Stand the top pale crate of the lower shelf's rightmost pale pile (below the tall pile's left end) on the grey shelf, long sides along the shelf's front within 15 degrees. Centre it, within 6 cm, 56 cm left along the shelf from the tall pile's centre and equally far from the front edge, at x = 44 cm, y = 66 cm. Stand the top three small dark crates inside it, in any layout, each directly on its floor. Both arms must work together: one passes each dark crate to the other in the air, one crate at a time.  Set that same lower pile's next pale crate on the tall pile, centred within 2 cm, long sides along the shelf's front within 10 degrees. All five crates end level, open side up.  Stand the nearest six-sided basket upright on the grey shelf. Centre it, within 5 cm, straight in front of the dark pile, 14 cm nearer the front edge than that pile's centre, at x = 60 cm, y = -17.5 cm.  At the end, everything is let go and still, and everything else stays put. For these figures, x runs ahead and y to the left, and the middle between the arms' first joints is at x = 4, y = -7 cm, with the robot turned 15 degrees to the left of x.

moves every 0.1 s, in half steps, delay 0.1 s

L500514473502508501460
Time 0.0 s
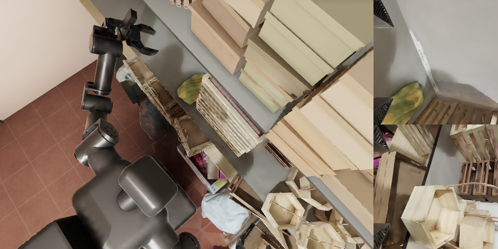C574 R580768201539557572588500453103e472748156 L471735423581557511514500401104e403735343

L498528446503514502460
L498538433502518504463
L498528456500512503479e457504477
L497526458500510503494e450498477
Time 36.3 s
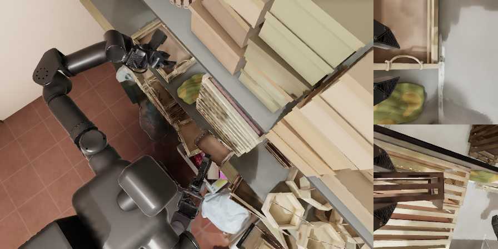C574 R528762289540496591479402505049e508744149 L484743405550577540563500422046e379687348

R466564535510492530490e445530526
R478544523509494522490e458520519
R489526512505498514490e474510511
R498512503501500506490e489504504
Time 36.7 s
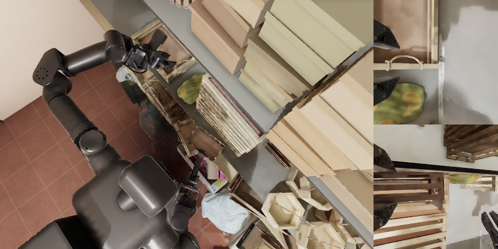C574 R522773296535497594498400498049e499750153 L484743405550577540563500422046e379687348

hold
hold
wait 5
L506502492502504501500e500500500
L520508473503514502500e505504504
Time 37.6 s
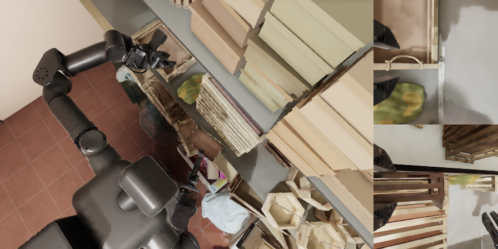C574 R521774296535498594499400498049e498750154 L484743405550577540562500422046e379688348

L541518446506530505500e511506508
L557524418508544509500e520510513
L564526395512554511500e527508518
L565528381515562514500e533506520
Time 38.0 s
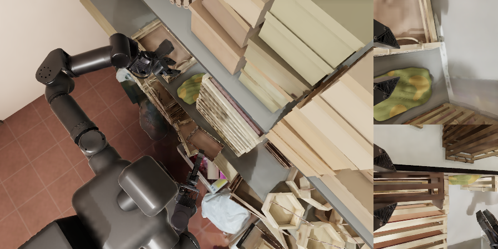C574 R521774296535498594499400498049e498750154 L492747393555577532542508410046e382688349

L555530374518566519500e537502520
L541530376520566523500e540496523
L527522388523566522500e540486520
L514512405526562522500e537480518
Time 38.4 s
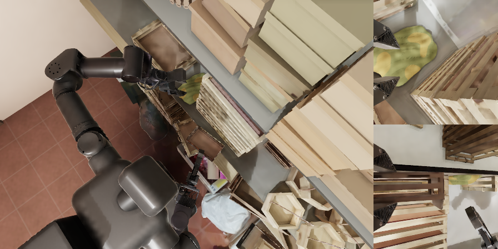C574 R521774296535498594499400498049e498750154 L501754369554583517496522403046e389689353

L501504423529554522500e536476515
L493502440529548522500e533474512
L488500456527540520500e530474510
L487496470522532517500e522476507
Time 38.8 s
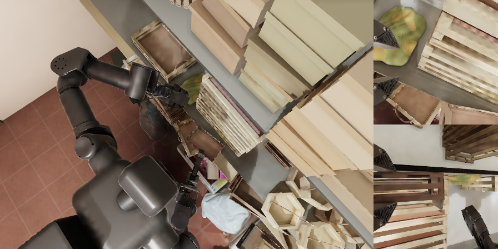C574 R521774296535498594499400498049e498750154 L500757355545588515457536417046e395685356

L489494482516522512500e515480504
L492496491511512506500e509486502
L498498496506506502500e504494501
hold
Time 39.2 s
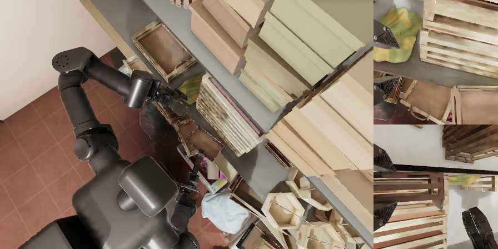C574 R521774296535498594499400498049e498750154 L498756352541589518444540428046e398682357

hold
hold
hold
L508498493500504500500e508496503
L527492480503514500500e524486505
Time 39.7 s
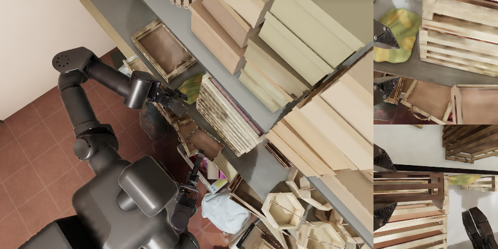C574 R521774296535498594499400498049e498750154 L498756352541590518443540429046e399681357

L555484461510530500500e544474508
L572478441516546499500e564460511
L577480418520558503500e578448506
L567484405526568509500e590436500
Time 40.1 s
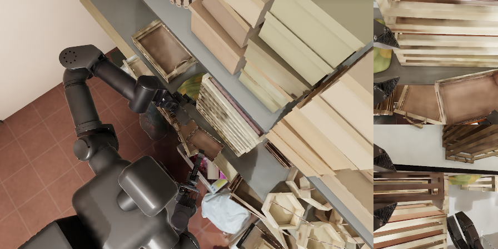C574 R521774296535498594499400498049e498750154 L509753343545588514428546448046e408675358

L554494395532576514500e598428489
L529506404538576519500e598422476
L505518416544576525500e596420465
L486524439548574529500e589422455
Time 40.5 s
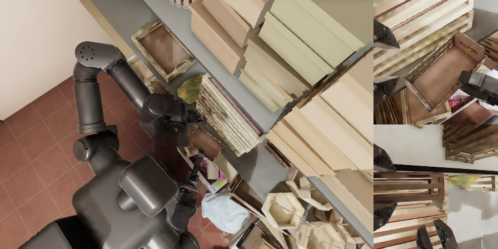C574 R521774296535498594499400498049e498750154 L519752323542590511409542503046e426662356

L472528464549566532500e581428449
L466526489547556531500e568436446
L468518506544546525500e556448449
L474510515536534519500e541462459
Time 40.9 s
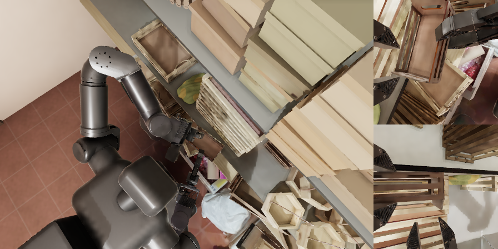C574 R521774296535498594499400498049e498750154 L514757316531592525417514553046e441649347

L482506511522520511500e525478474
L492502507509506504500e511490488
L496502502
hold
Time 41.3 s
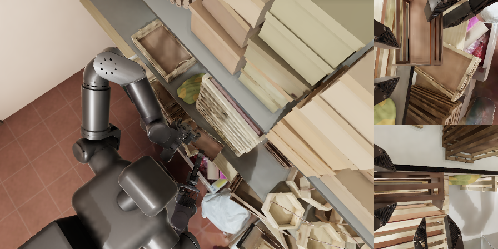C574 R521774296535498594499400498049e498750154 L511758318528590534423500564046e446645342

hold
hold
L499516502500500500490
L499528504500500500490
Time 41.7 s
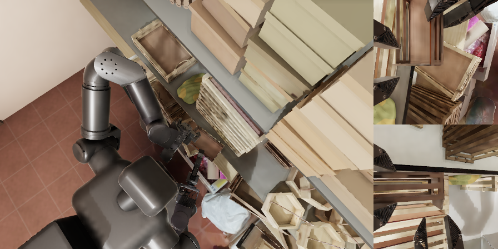C574 R521774296535498594499400498049e498750154 L511758318529590534423500564045e446645342

L496532505499500502492
L498528503
L500522503
L499518502
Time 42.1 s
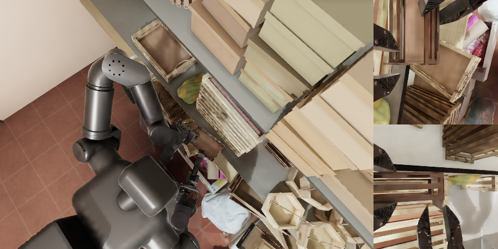C574 R521774296535498594499400498049e498750154 L511763318528590533423500564037e449647342

L500514503
L500512503500498500500
L500514503
L500514503
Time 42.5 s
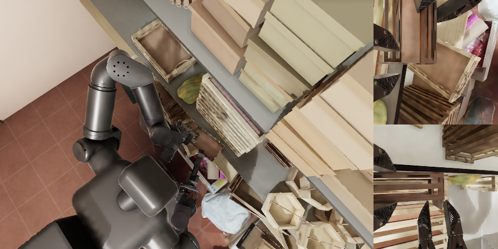C574 R521774296535498594499400498049e498750154 L510766319528590534423500563037e452648342

L500510503
L500504503
hold
hold
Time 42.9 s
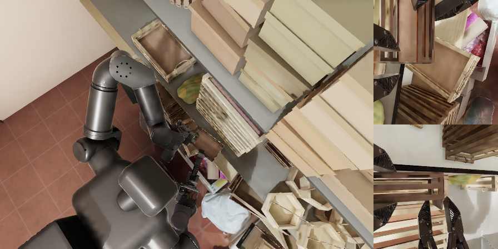C574 R521774296535498594499400498049e498750154 L510768319528590534423500563037e453649342

hold
L502500501500500500463
L502500501500500500463
L502500501500500500473
L500500500500500500492
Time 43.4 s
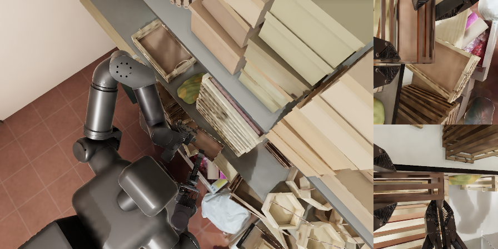C574 R521774296535498594499400498049e498750154 L510768319528590534423500563006e453649342

hold
hold
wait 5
R500500500500500500540
R500500500500500500540
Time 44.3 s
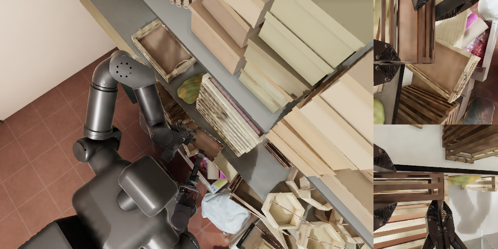C574 R521774296535498594499400498050e498750154 L510768319528590534423500563003e453649342

R500500500500500500540
R500500500500500500534
R500500500500500500520
R500500500500500500511
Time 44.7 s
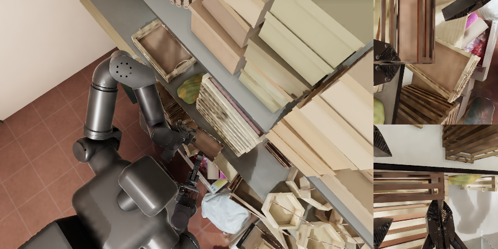C574 R521774296535498594499400498096e498750154 L510768319528590534423500563003e453649342

hold
hold
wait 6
L480492520500494500498
L460484540500490500498
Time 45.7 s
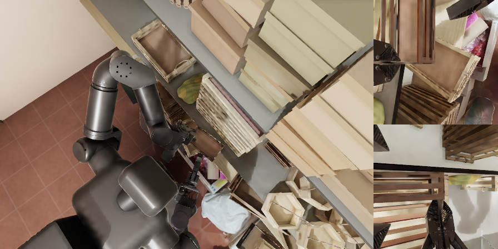C574 R521774296535498594499400498103e498750154 L510767320527590534422500563003e451649342

L449478551500488500498
L470484533501494498498
L473482532501492498498
L459480541500490500498
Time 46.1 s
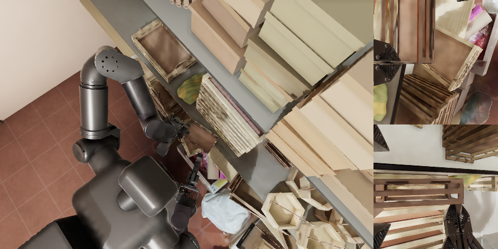C574 R521774296535498594499400498103e498750154 L502765327525590536419500558003e441646345

L449476551500488500498
L470482533501492498498
L472482534501492498498
L459482541500490500498
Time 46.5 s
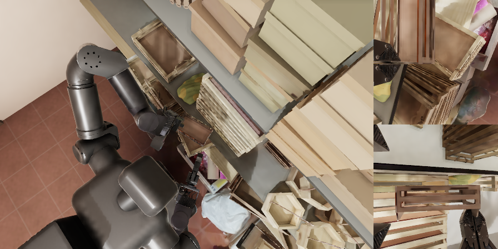C574 R521774296535498594499400498103e498750154 L494762335522590537415499553003e429643345

L450476553501488498498
L472482534500492497498
L472482534500492497498
L460480543501490498498
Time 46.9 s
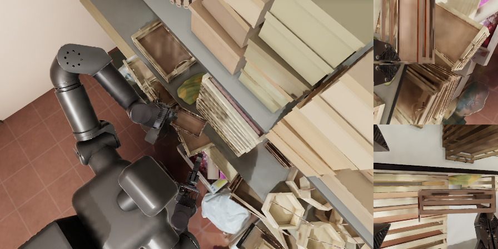C574 R521774296535498594499400498103e498750154 L486759342520590538412499548003e415641343

L453474555501486498498
L457474557501486498498
L460474563502484497498
L463476560502484497498
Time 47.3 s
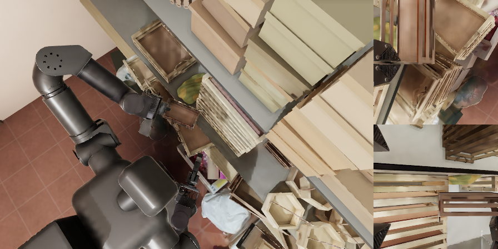C574 R521774296535498594499400498103e498750154 L476755352516591539408499540003e403639339

L466480562502482497498
L468482566501480498498
L469484562501482498498
L473486565501480498498
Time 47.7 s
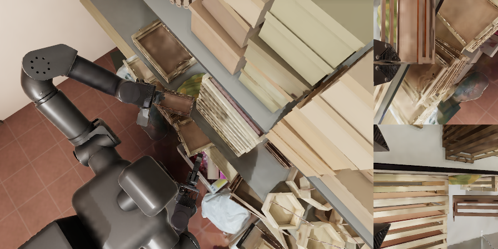C574 R521774296535498594499400498103e498750154 L469752364512590541404500528003e396638334

L474490568500476500498
L478490566502478501498
L482496564500478500498
L482498567500476500498
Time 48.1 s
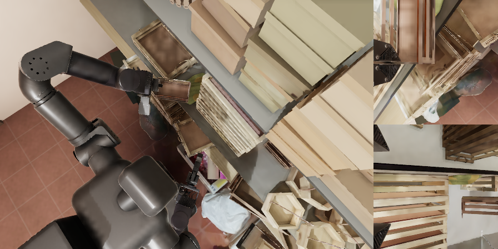C574 R521774296535498594499400498103e498750154 L464750377506590544401500513003e395638334

L483500565500476500498
L488500566500476500498
L490500570500474500498
L489500567500476500498
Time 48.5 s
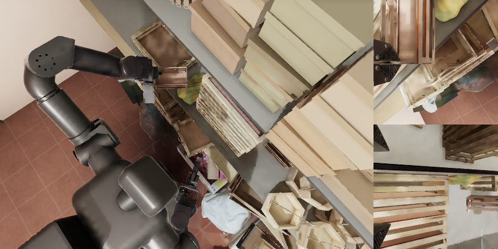C574 R521774296535498594499400498103e498750154 L461750390498590544400500496003e397640337

L489502564500476500498
L488502569500474500498
L491502566500474500498
L488502566500474500498
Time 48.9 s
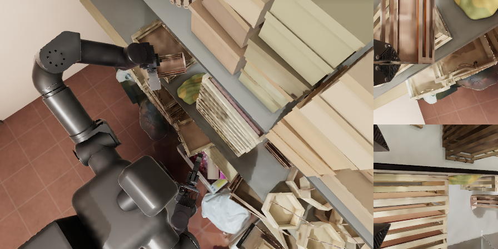C574 R521774296535498594499400498103e498750154 L459749404490590543403500477003e401644342

L488502569497474500498
L488502566497476500498
L489502567500476500498
L489504564500476500498
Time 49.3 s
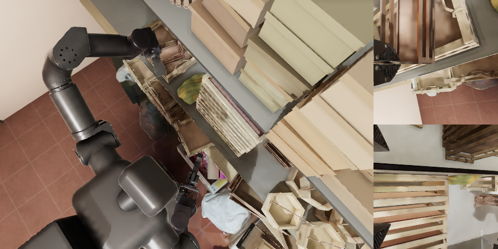C574 R521774296535498594499400498103e498750154 L456749418483590540408500460003e407648347

L490504560500478500498
L492506537499486502498
L494504531499488502498
L496502529500488500498
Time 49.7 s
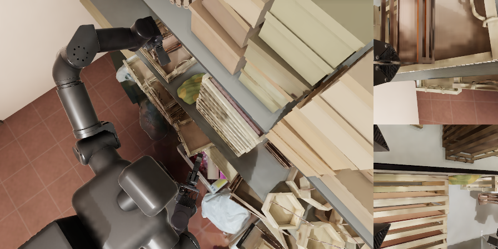C574 R521774296535498594499400498103e498750154 L454749428477590537415500448003e412653351

L496500532500490500498
L496502525500492500498
L497500520500492500498
L499500514500494500498
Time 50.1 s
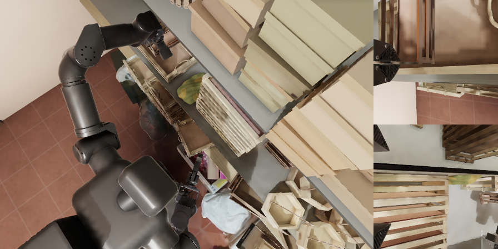C574 R521774296535498594499400498103e498750154 L453749434475590536418500442003e416655353

L500500513500496500498
L500500510499496502498
L499500512500496500498
L500500513500496500498
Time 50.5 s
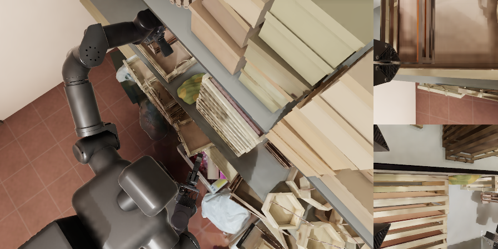C574 R521774296535498594499400498103e498750154 L452749437473590535421500439003e418657354

L501500508
hold
hold
hold
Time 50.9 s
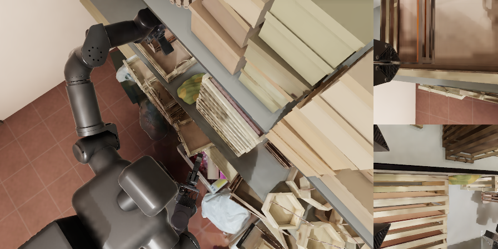C574 R521774296535498594499400498103e498750154 L452749438473590534422500438003e419658355

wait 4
L480506523
L461510545
L448514556
L450526553500496500498
L453536549
